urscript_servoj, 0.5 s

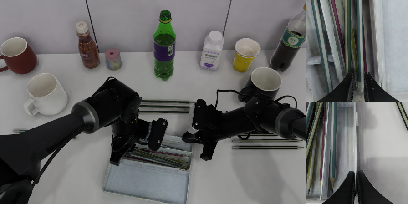R joints 14 110 -58 60 41 -112, 339 -82 29, 12 65 -75, 98 -19 -1, 2. L joints -38 113 -84 3 66 66, 305 72 41, -2 2 -100, -95 30 2, 11. Camera 5 1 713, 55 1 -84, 0 -100 -1
servoj([0.2374, 1.9113, -1.0197, 1.0530, 0.7077, -1.9484]) # right
rq_move(250) # right
servoj([-0.6569, 1.9673, -1.4699, 0.0470, 1.1574, 1.1603]) # left
rq_move(227) # left

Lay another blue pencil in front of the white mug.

servoj([0.2374, 1.9116, -1.0204, 1.0524, 0.7077, -1.9471]) # right
rq_move(255) # right
servoj([-0.6637, 1.9578, -1.4369, 0.0472, 1.1348, 1.1348]) # left
rq_move(228) # left
